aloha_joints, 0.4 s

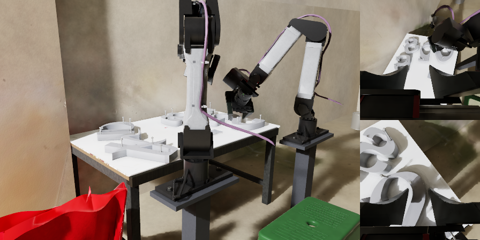R joints 23 86 31 1 43 44, 311 -265 25, 66 -46 -59, -57 -82 -1, 60. L joints -41 86 60 4 22 19, 306 -50 206, 40 -85 -35, -92 -36 -17, 62. Camera -538 835 378, 71 -65 -26, -67 -74 0
[-0.720, 1.500, 1.048, 0.069, 0.379, 0.329, 0.71, 0.403, 1.496, 0.540, 0.014, 0.749, 0.764, 0.69]

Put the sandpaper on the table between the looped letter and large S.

[-0.806, 1.635, 1.210, -0.182, 0.302, 0.441, 0.72, 0.390, 1.344, 0.549, -0.004, 0.747, 0.770, 0.69]
